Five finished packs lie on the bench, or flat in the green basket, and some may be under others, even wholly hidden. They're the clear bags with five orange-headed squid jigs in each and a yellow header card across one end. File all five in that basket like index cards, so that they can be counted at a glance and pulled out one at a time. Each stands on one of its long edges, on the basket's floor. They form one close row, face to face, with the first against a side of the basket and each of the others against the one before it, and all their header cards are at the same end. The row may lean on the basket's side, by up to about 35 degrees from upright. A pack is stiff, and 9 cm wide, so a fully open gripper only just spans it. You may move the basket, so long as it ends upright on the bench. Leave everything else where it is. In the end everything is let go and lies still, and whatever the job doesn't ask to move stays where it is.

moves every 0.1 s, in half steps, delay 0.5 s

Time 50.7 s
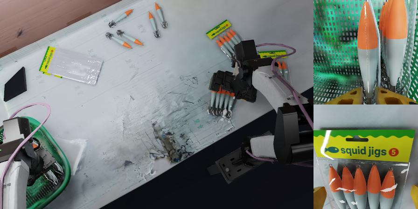C575 R560762331483599502595516475093 L416745267489599492576513564013

L487504502509498491490
L489504503510498490490
L488506501514500487490
L490510501515500485490
L493512501511500488490
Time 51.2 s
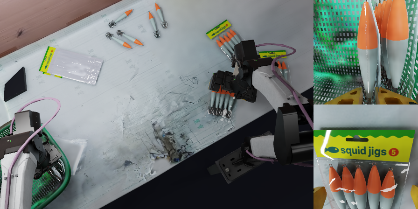C575 R560762331483599502595516475093 L418746269487599490575517564013

L495512504507500490490
L499512506506500494490
L499512506503500495490
L497510505
L497510505
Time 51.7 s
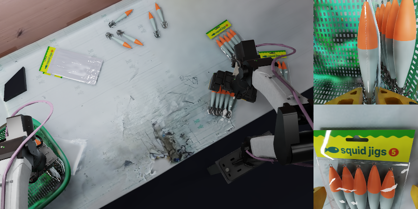C575 R560762331483599502595516475093 L417746268492600494575510565013

L497510505503500495490
L497510505
L498510504
L500510504
L500510504
L500510504
L500510504
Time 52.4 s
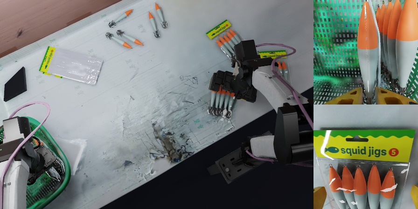C575 R560762331483599502595516475093 L417746268494600496575508565013

L500510504
L500510504
L500494504
L500478504
L476478485
L454478466
L450480462
L472492471
L499502490501508503490
L513504505501508503490
L521502511501506503490
L531500523496504507490
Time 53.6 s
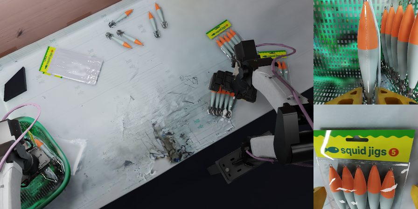C575 R560762331483599502595516475093 L412746266497600496574505567013

L540498531494504508490
L533496527494502508490
L530494528493502505490
L527492526493500505490
L529492527492500507490
